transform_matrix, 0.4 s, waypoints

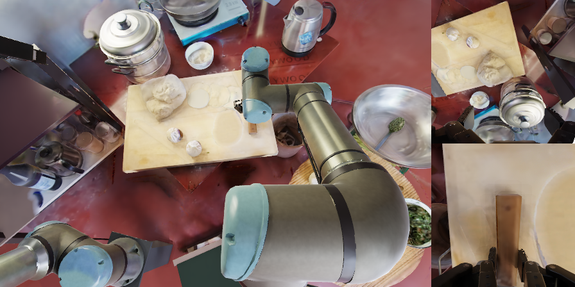R 621 -40 49, 1 1 -100, -24 97 1, 30. L 410 390 540, 47 1 -88, 0 100 2, 87. Camera 181 -90 852, 34 19 -92, 22 -97 -12
right matrix: -0.971 -0.241 0.014 0.621 -0.240 0.971 0.013 -0.040 -0.016 0.009 -1.000 0.049; gripper: 0.030
left matrix: -0.884 0.002 0.468 0.410 0.009 1.000 0.013 0.390 -0.468 0.015 -0.883 0.540; gripper: 0.087

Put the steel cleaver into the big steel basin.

right matrix: -0.971 -0.241 0.012 0.620 -0.240 0.971 0.013 -0.041 -0.015 0.009 -1.000 0.058; gripper: 0.000
left matrix: -0.883 0.002 0.468 0.410 0.009 1.000 0.013 0.390 -0.468 0.016 -0.883 0.540
